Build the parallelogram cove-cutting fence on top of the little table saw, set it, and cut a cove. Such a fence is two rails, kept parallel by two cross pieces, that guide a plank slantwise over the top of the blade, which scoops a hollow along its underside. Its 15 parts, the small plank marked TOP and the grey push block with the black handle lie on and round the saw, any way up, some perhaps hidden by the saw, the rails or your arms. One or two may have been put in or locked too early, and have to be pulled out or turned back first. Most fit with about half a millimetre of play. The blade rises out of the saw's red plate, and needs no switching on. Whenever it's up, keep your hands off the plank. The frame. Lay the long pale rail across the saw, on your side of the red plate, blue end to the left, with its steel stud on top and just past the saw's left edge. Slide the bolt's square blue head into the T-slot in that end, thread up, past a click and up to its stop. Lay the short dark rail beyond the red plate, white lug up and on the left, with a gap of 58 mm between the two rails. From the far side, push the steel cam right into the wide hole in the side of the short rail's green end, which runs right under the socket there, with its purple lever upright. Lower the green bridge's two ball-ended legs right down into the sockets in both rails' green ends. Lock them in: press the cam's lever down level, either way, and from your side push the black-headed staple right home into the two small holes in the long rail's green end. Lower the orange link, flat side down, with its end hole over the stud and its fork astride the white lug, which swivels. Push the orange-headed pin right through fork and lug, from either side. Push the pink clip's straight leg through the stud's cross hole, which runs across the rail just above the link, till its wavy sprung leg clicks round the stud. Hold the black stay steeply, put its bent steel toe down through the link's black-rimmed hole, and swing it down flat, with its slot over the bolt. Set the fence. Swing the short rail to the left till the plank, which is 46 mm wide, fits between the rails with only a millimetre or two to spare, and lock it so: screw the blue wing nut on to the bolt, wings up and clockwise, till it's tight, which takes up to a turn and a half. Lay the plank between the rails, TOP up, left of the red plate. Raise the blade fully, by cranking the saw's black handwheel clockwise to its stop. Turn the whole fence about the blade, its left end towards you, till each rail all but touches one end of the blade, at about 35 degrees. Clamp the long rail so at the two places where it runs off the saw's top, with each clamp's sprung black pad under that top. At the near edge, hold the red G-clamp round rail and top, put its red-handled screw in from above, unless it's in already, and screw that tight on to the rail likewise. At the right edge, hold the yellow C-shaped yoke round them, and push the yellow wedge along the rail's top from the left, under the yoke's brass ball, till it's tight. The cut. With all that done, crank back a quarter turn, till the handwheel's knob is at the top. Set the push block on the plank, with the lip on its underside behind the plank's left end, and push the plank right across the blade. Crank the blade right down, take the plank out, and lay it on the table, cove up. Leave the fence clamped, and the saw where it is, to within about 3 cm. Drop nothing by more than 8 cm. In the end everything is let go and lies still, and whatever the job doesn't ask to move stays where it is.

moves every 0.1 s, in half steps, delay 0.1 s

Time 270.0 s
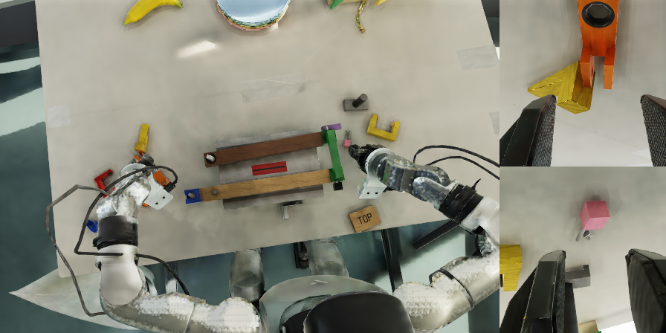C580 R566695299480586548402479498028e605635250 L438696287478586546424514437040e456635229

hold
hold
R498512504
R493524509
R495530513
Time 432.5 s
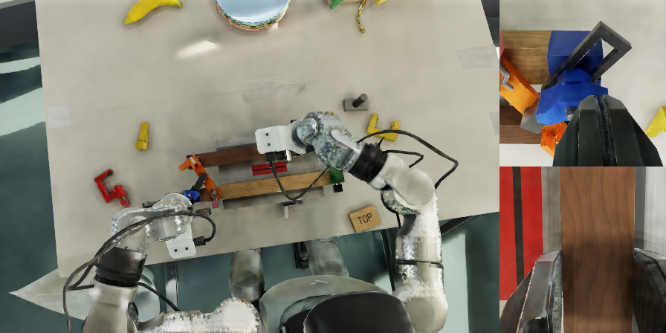C580 R518688295458591495485498599030e569639268 L469676265497597524401501484000e455626218

L490498515
L492496515
L493496513
L493498513
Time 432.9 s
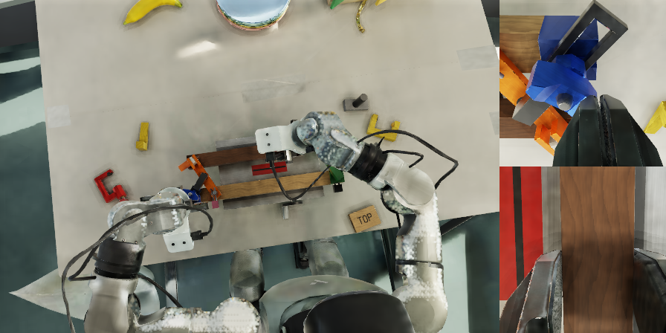C580 R518688295458591495485498599030e569639268 L467676268497597525401501484000e455628221

L497500514
L496500516
L497498508
hold
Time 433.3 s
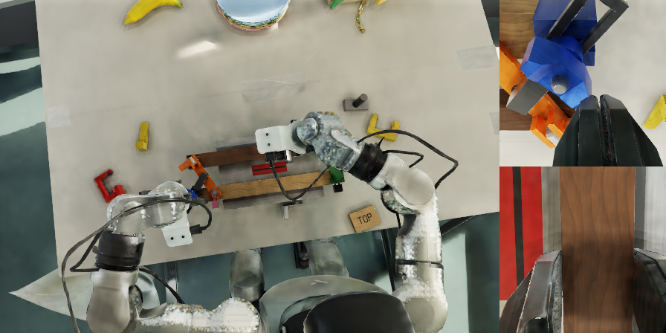C580 R518688295458591495485498599030e569639268 L467676270496597525401500484000e455629223

hold
hold
L500484500500500500534
L500468500500500500534
L504474498500500498524
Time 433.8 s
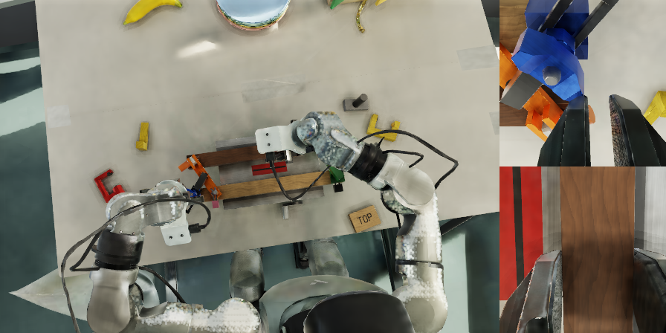C580 R518688295458591495485498599030e569639268 L466674271496597525401500484018e455629223

L500490496498498498506
L500500496
hold
hold
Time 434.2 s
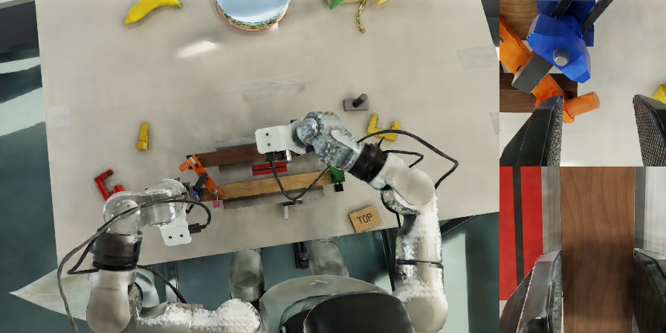C580 R518688295458591495485498599030e569639268 L467672271497597525401501484033e455627223

Le507472495
Le513446493
L493510493e519434492
L488532481488496503500
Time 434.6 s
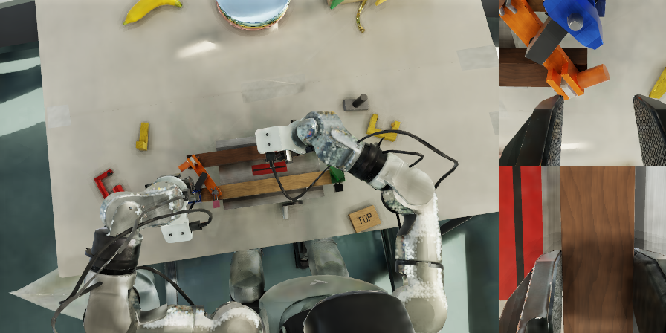C580 R518688295458591495485498599030e569639268 L468668273497595531401502486033e457622223

L485540474484494500500
L494526485492496497500
L502500502
L503494506
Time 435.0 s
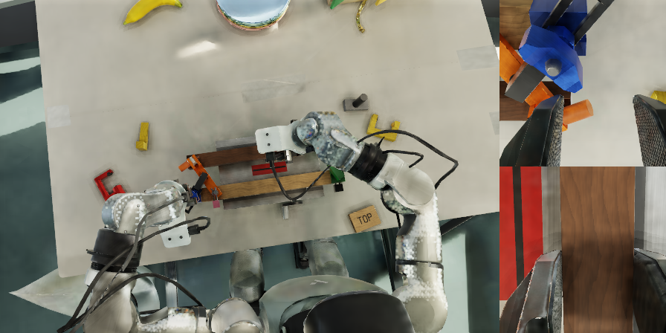C580 R518688295458591495485498599030e569639268 L466673270495597523401499483033e458619223

L502496504
hold
hold
hold
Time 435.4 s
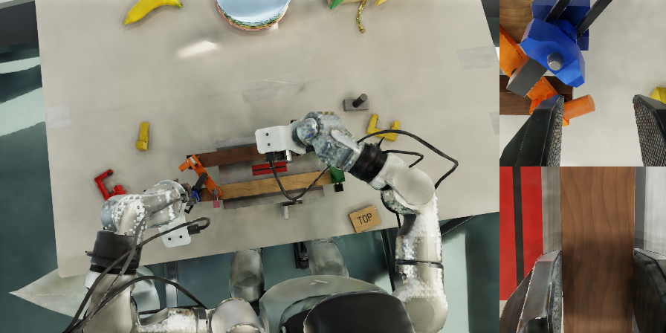C580 R518688295458591495485498599030e569639268 L466672270496597525402500483033e458618222

hold
L504480498500486500500
L509460495500472500500
L517450492500462496500
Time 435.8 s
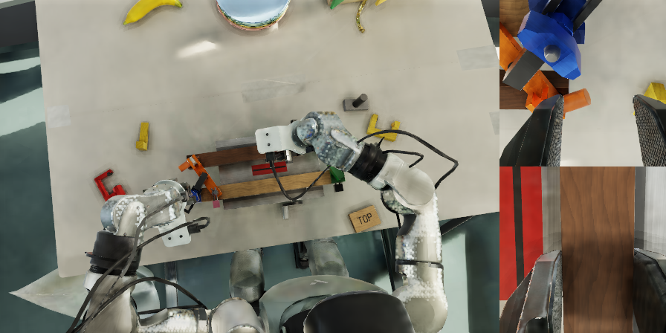C580 R518688295458591495485498599030e569639268 L466670271493596526402499479033e458618222

L517452490498458496500
L517464490498458496500
L517474490499458494500
L515496490498458496500
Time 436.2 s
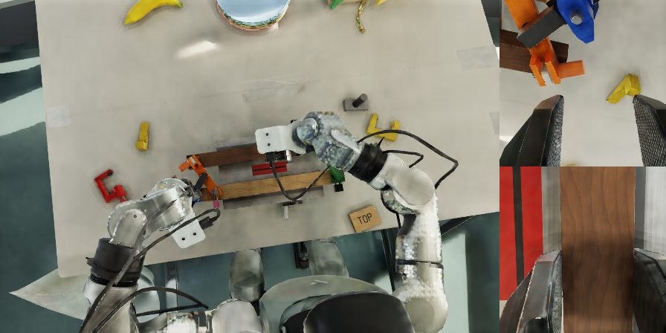C580 R518688295458591495485498599030e569639268 L468662270488596526410500456033e458617220

L515510492498458496500
L515526494500460498500
L511530495500466498500
L507532495500472498500
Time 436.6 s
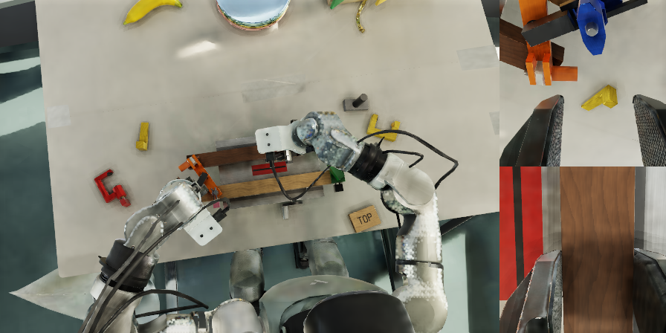C580 R518688295458591495485498599030e569639268 L471664268484596522423502436033e458617219

L504526498500478500500
L504522498500482500500
L504518500500484502500
L502518498502486502500
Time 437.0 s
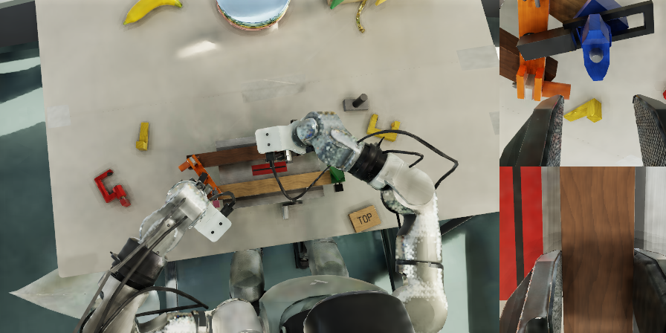C580 R518688295458591495485498599030e569639268 L472668268481596520433502426033e458617220

L502518498502488500500
L502518498500488500500
L500512500500490500500
L500506500
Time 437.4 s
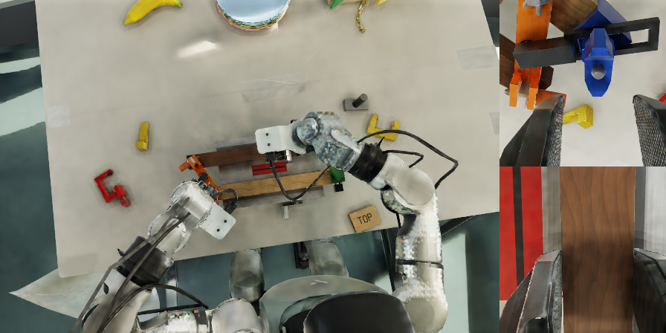C580 R518688295458591495485498599030e569639268 L473671267480596519438503421033e458617221

hold
hold
hold
L498516500498502502500
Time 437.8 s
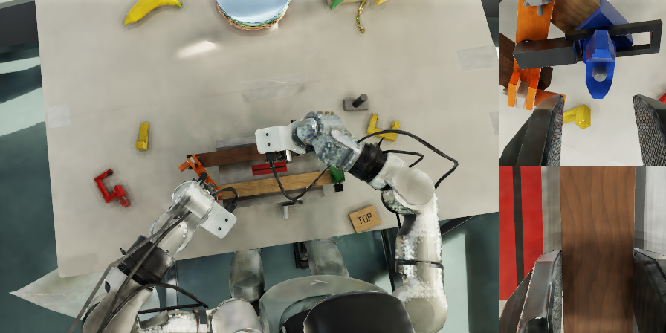C580 R518688295458591495485498599030e569639268 L473671267479596519440503420033e458617222

L498526502
L498522504
L498518504
L498516504
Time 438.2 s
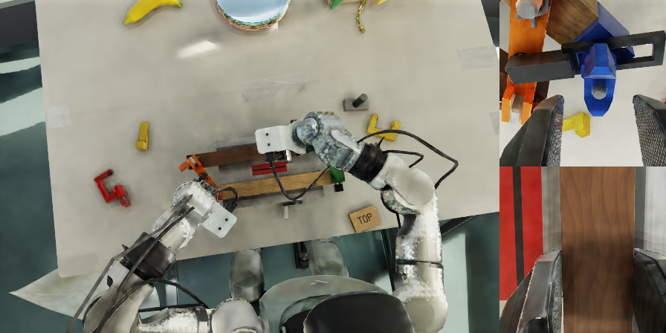C580 R518688295458591495485498599030e569639268 L473675268479596518439502421033e458617223

L498518504498502502500
L498512504
L496510504
L496512504
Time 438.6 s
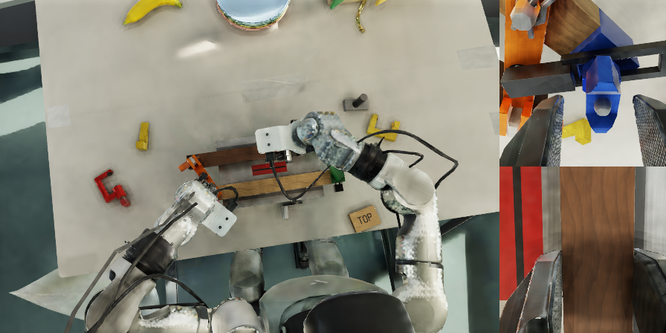C580 R518688295458591495485498599030e569639268 L472677268479596517439501421033e458618224

L496514504
L496508504
L496502504
hold
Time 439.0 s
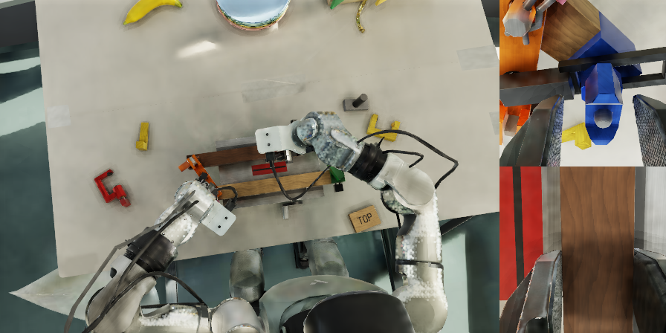C580 R518688295458591495485498599030e569639268 L472679268479596517438501421033e459618225

hold
hold
L498500502500500500467
L500502500500500500467
L500502500500500500481
